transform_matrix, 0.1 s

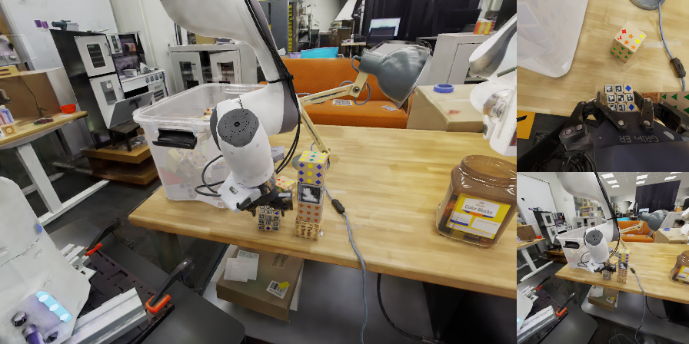R 461 -152 39, 44 14 -89, 44 -89 8, 75. Camera -1 -468 486, 70 52 -49, 57 -82 -5
matrix: 0.782 0.445 0.438 0.461 0.428 -0.893 0.143 -0.152 0.454 0.076 -0.888 0.039; gripper: 0.075

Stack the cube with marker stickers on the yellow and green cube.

matrix: 0.781 0.445 0.439 0.461 0.428 -0.892 0.143 -0.152 0.455 0.076 -0.887 0.039; gripper: 0.036
